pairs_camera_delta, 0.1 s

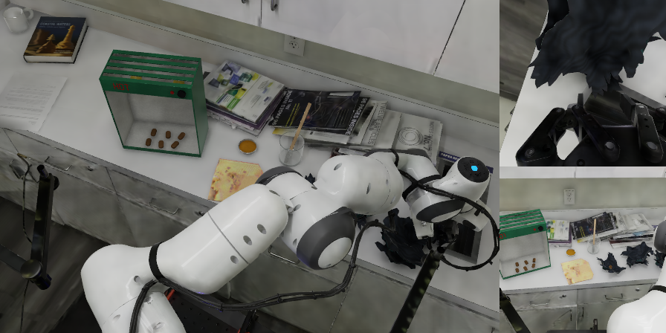R 519 182 1294, 9 52 85, -5 -85 53, 58. Camera 1227, 0 -60 -80

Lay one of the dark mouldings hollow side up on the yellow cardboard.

position x=+0 y=+1 z=+2 rotation rx=+0.0 ry=+0.1 rz=+0.1 grip=+1
